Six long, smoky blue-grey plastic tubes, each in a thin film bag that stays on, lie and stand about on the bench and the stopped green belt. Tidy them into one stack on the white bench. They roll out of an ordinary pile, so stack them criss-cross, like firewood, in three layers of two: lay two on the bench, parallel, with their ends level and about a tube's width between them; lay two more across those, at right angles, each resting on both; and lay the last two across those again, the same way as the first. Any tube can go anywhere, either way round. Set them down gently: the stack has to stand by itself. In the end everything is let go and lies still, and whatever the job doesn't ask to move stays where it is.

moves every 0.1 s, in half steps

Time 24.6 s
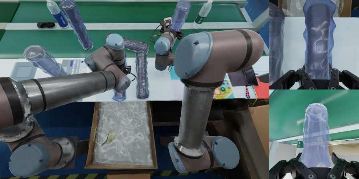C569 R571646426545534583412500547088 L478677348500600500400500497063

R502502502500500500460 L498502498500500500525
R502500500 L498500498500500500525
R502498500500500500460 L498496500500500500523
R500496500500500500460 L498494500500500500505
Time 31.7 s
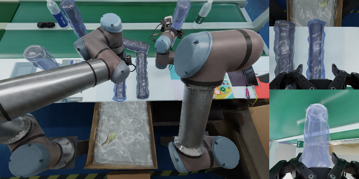C569 R571646428545535583412501547088 L477654348500600500400500497088

R501512504
R501506504
R500500502500500500460
R500498502500500500460
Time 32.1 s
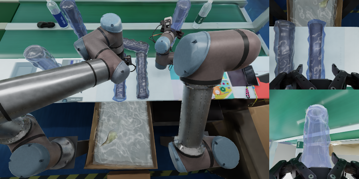C569 R571648428545534583412500547088 L477654348500600500400500497088

R500494500500500500460
R500494500
R500494500500500500460
R500492500500500500460
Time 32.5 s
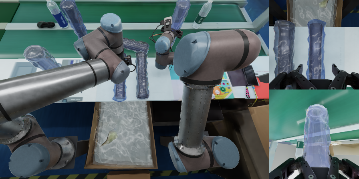C569 R572648428545535583412501547062 L477654348500600500400500497088

R500480500500500500460
R500468500500500500460
R500458500
R500454500
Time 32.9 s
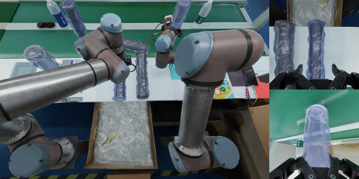C569 R572644429545535583412501547062 L477654348500600500400500497088

R500452498
R500452498
R500450498
R500454498
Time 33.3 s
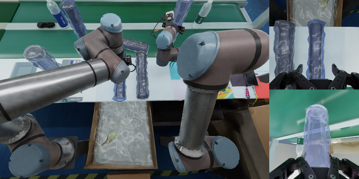C569 R572639429545535583412501547062 L477654348500600500400500497088

R500454498
R500454498
R500452498
R500450500
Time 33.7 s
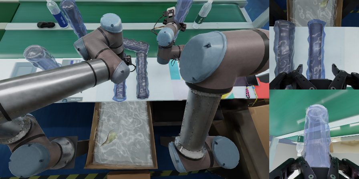C569 R572633428545535583412501547062 L477654348500600500400500497088

R500450500
R500448500
R500448500
R500452500
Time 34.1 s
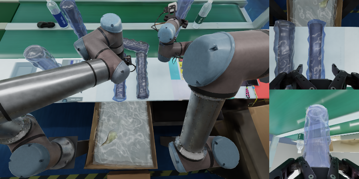C569 R572627429545535583412501547062 L477654348500600500400500497088

R500464500
R500476500
R500486500
R500492500
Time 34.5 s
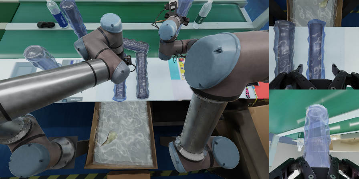C569 R572624429545535583412501547062 L477654348500600500400500497088

R500496500
hold
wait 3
L497500496498502502500
L486504489498510509500
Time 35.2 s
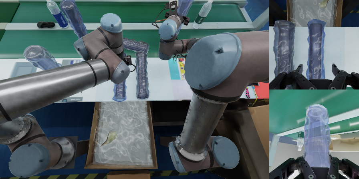C569 R572623429545534583412500547062 L477654347499600500400499498088

L467506476497522517500
L446510461497536525500
L418510446497552535500
L394510435495566546500
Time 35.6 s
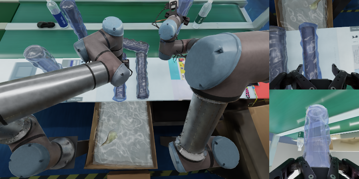C569 R572623429545534583412500547062 L471655343490599499401490511088

L372506427490580555500
L353498422485594562500
L338490421479604569500
L329478425472612575500
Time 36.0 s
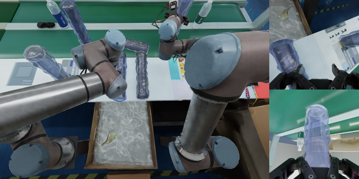C569 R572624429545534583412500547062 L454655334466594502417468546088

L324466434464618580500
L324454444459620583500
L331444455453620586500
L341436467451616587500
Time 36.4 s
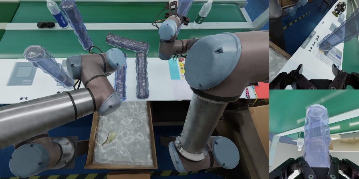C569 R572624429545534583412500547062 L433651326439578513463458583088

L355432479449610587500
L374430490449602585500
L394432498450594581500
L413438504453582574500
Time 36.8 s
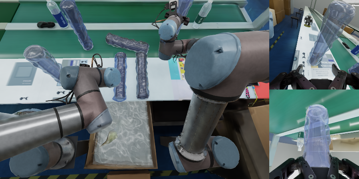C569 R572624429545535583412501547062 L417643325424558529516474595088

L432446507457570565500
L449456508465556553500
L465468507475540539500
L478480504484524525500
